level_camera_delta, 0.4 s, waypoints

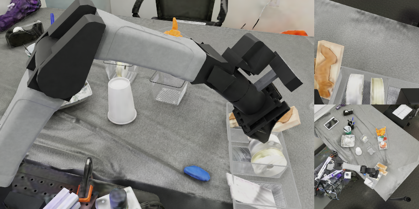R 232 484 502, 73 68 9, 11 2 -99, 35. Camera 597, 0 62 78, 100 0 0

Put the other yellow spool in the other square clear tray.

R516493488500506495501
